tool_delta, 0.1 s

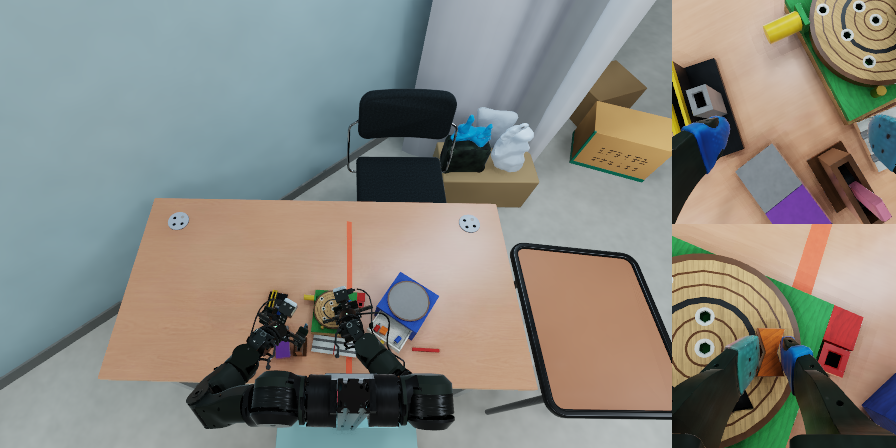R 28 1263 422, -7 74 66, 95 -15 27, 12. L -145 1221 359, 33 76 56, 86 0 -51, 88. Camera 1320, 0 86 51, 100 0 0

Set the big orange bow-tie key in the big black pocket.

R499500500501500500488 L500500500500500500500
